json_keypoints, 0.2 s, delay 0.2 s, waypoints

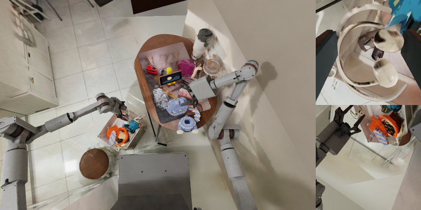R 510 -137 265, 0 64 -77, -72 -53 -44, 78. L 527 185 -57, -1 -16 -99, -99 15 -1, 51. Camera 284 -37 958, 27 -1 -96, -3 -100 0
{"right": {"points": [510.6, -213.8, 357.0, 545.3, -110.6, 286.8, 474.8, -162.5, 243.6]}, "left": {"points": [528.7, 205.0, 61.8, 492.3, 190.8, -57.1, 562.2, 180.0, -56.1]}}

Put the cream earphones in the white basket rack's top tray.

{"right": {"points": [510.2, -213.2, 356.9, 544.9, -110.1, 286.5, 474.3, -162.2, 243.4]}, "left": {"points": [510.4, 234.9, -61.5, 491.6, 220.8, -180.1, 520.2, 214.0, -180.1]}}
